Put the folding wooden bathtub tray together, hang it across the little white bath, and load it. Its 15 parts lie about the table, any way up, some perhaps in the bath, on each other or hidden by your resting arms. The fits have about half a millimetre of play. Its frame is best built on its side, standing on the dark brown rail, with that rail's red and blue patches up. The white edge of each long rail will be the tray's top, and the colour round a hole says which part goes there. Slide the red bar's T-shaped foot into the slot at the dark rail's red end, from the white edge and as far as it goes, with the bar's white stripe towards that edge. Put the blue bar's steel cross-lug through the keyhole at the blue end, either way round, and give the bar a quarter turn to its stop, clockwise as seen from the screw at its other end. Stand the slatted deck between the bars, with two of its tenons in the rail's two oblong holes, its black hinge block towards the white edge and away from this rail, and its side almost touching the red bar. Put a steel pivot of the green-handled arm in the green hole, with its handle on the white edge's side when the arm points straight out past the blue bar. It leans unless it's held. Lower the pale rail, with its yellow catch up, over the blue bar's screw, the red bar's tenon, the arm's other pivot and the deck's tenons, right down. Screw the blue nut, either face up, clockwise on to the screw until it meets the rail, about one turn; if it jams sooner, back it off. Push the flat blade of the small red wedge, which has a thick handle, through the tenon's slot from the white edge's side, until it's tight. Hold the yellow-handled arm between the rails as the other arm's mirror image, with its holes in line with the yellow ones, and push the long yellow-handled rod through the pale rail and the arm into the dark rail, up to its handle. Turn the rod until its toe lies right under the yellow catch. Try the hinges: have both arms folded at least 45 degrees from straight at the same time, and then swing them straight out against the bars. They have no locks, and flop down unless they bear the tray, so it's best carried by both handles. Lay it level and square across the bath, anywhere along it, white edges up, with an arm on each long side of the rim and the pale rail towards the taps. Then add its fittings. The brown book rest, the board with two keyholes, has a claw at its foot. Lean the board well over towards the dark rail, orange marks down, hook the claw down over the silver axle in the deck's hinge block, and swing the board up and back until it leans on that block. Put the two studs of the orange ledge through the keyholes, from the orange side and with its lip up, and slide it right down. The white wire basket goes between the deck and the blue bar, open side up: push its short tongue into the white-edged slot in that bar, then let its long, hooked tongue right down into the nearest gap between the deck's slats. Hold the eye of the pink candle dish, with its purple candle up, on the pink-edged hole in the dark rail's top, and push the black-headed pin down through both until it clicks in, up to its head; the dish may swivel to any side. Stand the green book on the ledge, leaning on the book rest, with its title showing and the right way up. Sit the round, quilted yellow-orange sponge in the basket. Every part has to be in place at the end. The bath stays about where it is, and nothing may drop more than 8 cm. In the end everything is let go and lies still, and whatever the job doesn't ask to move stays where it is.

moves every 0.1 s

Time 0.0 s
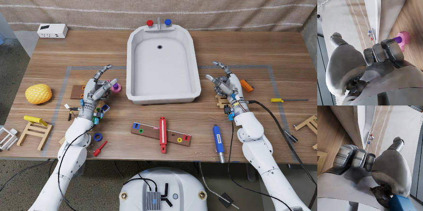C563 R551675377411495545460465415095e593657234 L454674373592490538468538587095e413658233

R507482487500499496500 L493482487499501505500
R513464475500497492500 L486463473499502509500
R520453467500496488500 L481451465500503512500
R520455465500496487500 L483453463499504513500
R522461463500495485500 L479460462498505515500
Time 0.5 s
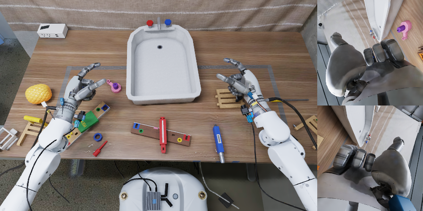C563 R558657364409509540459470414095e610647222 L446656361594507534466534587095e395646220

R525467462499494483500 L474465461498506518500
R526477467499494483500 L474476466497505518500
R524483471499495483500 L475483471497504517500
R519492479499496487500 L482491479498503512500
R519493479499496487500 L480492480498503512500
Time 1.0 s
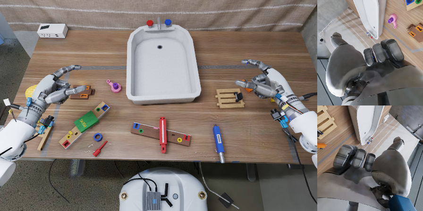C563 R569646350411533532460479411095e624627211 L434646347591533526464527589095e381625208

R523494477498495485500 L477493476497504515500
R519494483499496488500 L480492482498503512500
R520493483499497488500e503491483 L479492482499503512500e499493483
R522494478499496486500e502493480 L476492478498504515500e501494481
R520490484500497490500 L479490484499502511500
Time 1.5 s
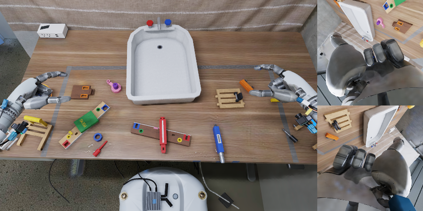C563 R578643341419554524463486408095e626619203 L423643338582554519465521591095e379618200

R521491483500497490500 L479488484499502511500
R523492479499496486500 L477491478498503514500
R520491484500498489500 L479491484499502511500
R519490484500497489500 L480490483499503512500
R522492479499496487500 L477491478498504515500
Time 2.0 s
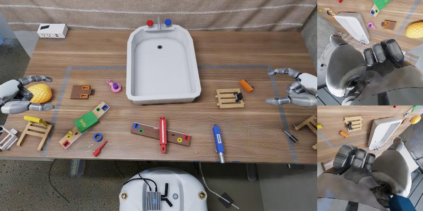C563 R588639331431570518467491406095e627616196 L413639329569572513466516593095e379615194

R520491484500497490500 L480490484499502511500
R520490484500497489500 L480489484499502511500
R523491480499496486500 L477491479498504515500
R519490485500497490500 L481490484499503511500
R517491485500497490500 L482490484499502510500
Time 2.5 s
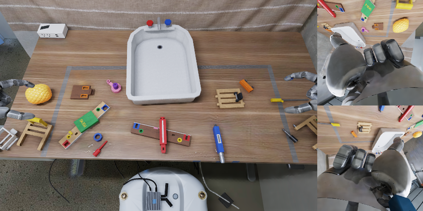C563 R597635323445583512472496404095e627613192 L403635320552585508468510594095e379612190

R519494482499497488500 L479493482498503512500
R519491484500497489500 L480491483499503512500
R511494491500498494500 L488494491500501507500
R510496493500499495500 L490496493499501505500
R511497491500499495500 L491497491499502505500
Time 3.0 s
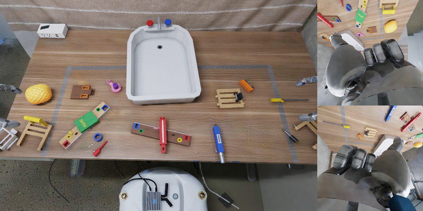C563 R602633317457590509476498403095e627612190 L396633315540591505470507595095e379610188

R510496491500499495500 L490496492499501506500
R508497493499499495500 L491497493499500505500
R506498494500499496500 L493497494500501504500
R505498495500499497500 L495498494500501503500
R506498495500499497500 L494498495499501503500
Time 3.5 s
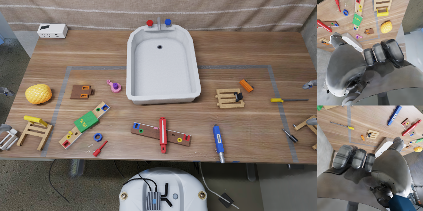C563 R606631313463593508478500403095e627611188 L392631312533594504472505596095e379610187

R506498495500499497500 L493498495499501504500
R506498495499499497500 L494498496500501503500
R504500497 L497499497
R502500500 L498501499
hold
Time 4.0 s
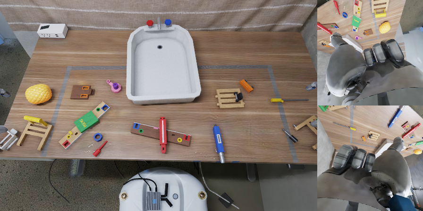C563 R607630312466594507479500402095e627611188 L390630310530595504473505596095e379609186

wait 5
R488508500502494498500
R474515501504488497500
R472517501503488497500
R472517501502488497491
R469517502503487496491
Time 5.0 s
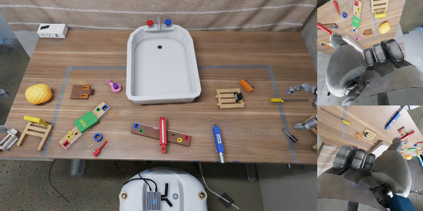C563 R596637313471596506498506400089e627610191 L390631310530595504473505596095e379609186

R472516502503488497500
R471516502503488497500
R469517503503487496500
R471515502502487497500
R472516502503487497492
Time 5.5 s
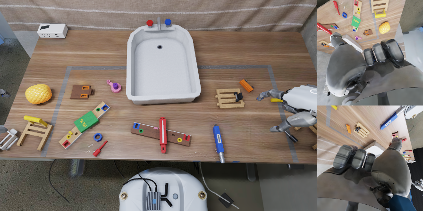C563 R583644314476597505518509402087e629609197 L390631310530595504473505596095e379609186

R470517503504487496492e501501519
R471516501503488497500e500502518
R471513502503488497496
R469515503503486497500
R472515502503487497500
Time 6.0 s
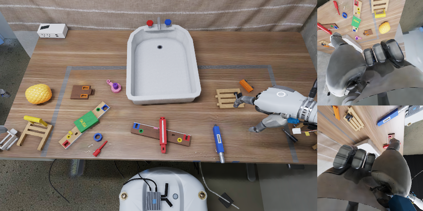C563 R568653316482598506542514410074e629606208 L390631310530595504473505596095e379609186

R473517502503488496500e499494524
R470517502503487496500e498491528
R471513502503488497500
R472513503503488496492
R470517502503486495492
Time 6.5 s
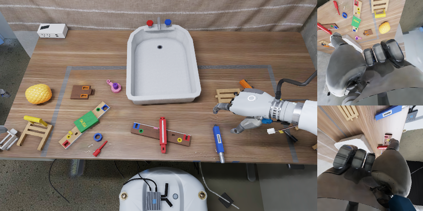C563 R555662317487599507560513421068e628603221 L390631310530595504473505596095e379609186

R472513503504487496500
R466511506505485497496e492538531
R459512506506483497500e484558536
R456510507506483498500e480558536
R452505508506483499500
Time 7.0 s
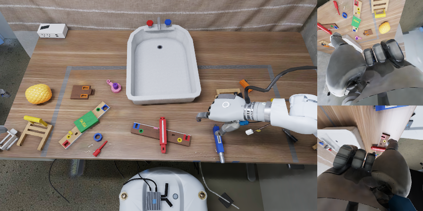C563 R544671317493599509576511436061e625618232 L390631310530595504473505596095e379609186

R459506508505485498500
R466507505504488498500
R467509504504488498492
R466512504504486497492
R468511503503487498500
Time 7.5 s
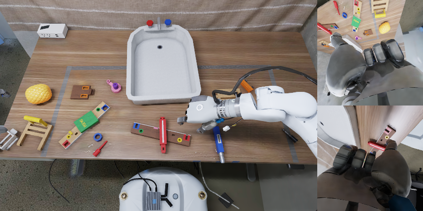C563 R529677320497599515589509456053e614630247 L390631310530595504473505596095e379609186

R467510503503487498500
R466512504504486497500
R468511502503487498500
R467510502503487498500
R467511503503487497500
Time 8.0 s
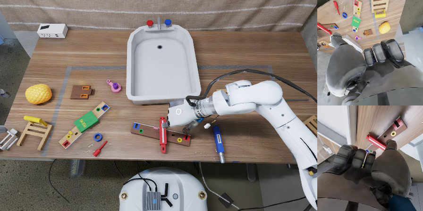C563 R514686322500598520598504479053e601634261 L390631310530595504473505596095e379609186

R467509501503488498500
R479503501502493499500e487492516
R484503501501494500500e492489514
R487505503502494498500
R486505501502494498500
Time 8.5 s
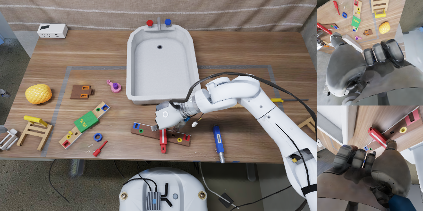C563 R505690323501597523600501491053e593632269 L390631310530595504473505596095e379609186

R485502500501494499500
R488502500501496500500e494489511
R489501501501496500500e498487510
R493502501501496498500
R493502501501497499500
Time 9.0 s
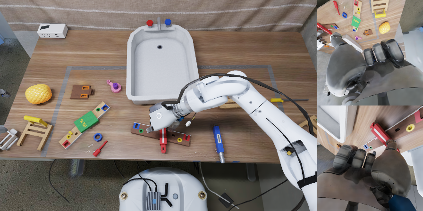C563 R501692323501597524600500497053e590629273 L390631310530595504473505596095e379609186

R491501500501497500500
R493501499e498490507
R494499499e501489506
hold
R500498501
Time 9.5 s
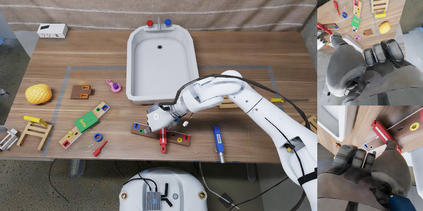C563 R499693323501597525600500500053e589627275 L390631310530595504473505596095e379609186

R499498500
R499498500
hold
R499498500
R499498500
R499498500
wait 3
R502508509
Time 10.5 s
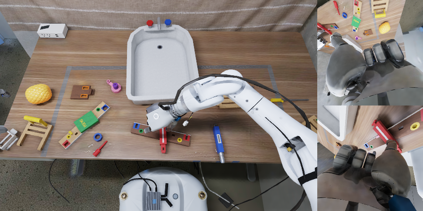C563 R499693324500597525600500500053e589626276 L390631310530595504473505596095e379609186

R505515518501499500500
R506518522
R503514518e491489510
R502510514e495487509
R504511512
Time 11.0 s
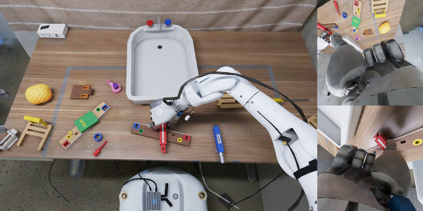C563 R502699332499597526600500501053e585623279 L390631310530595504473505596095e379609186

R503511509
R500510506
R499507504
R499506503e499493504
R499507503e499493504
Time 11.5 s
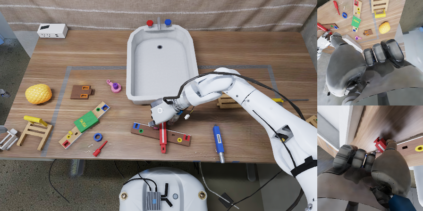C563 R502704335499597526600501501053e583622281 L390631310530595504473505596095e379609186

R502509503
R502509503
R498505501
R499503501
hold
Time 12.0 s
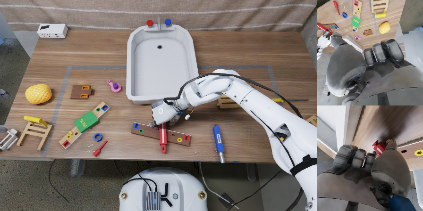C563 R503707336500597526600500501053e582621281 L390631310530595504473505596095e379609186

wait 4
R499500500
R498500500
R498500500500500500460
R499500500500500500460
R500500500501500500474
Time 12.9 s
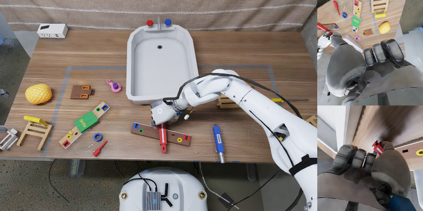C563 R502707336500597526600500501026e582621281 L390631310530595504473505596095e379609186

R500500500501500500477
R501500500500500500477
R502501499499501500477
hold
hold
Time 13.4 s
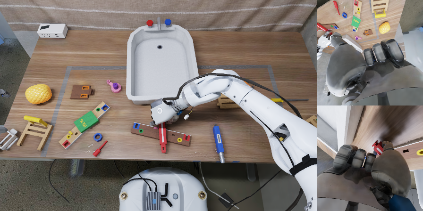C563 R502706336500596526600500501026e582621281 L390631310530595504473505596095e379609186

hold
hold
hold
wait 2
R502485499501501502490
R503470498501502504490
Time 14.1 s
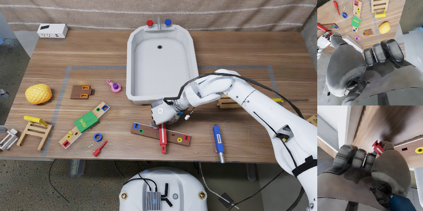C563 R502703335499597526600502499026e585622280 L390631310530595504473505596095e379609186

R503476501502502504490
R506482502503505508490
R509484500503508513490
R514484501504510516490
R513485499504510517490
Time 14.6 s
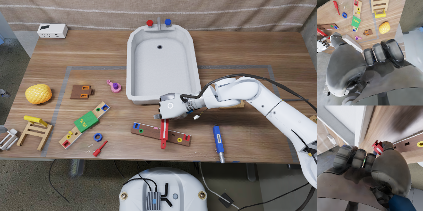C563 R506692337483593534597522488026e599623270 L390631310530595504473505596095e379609186

R511489497503508514490 L513508501500501502500
R509492497502506511490 L526515502500503504500
R507492498502506510490 L535520502499505504500
R505495499501504507490 L525515501500504503500
R505495498501504507490 L525515501500504503495
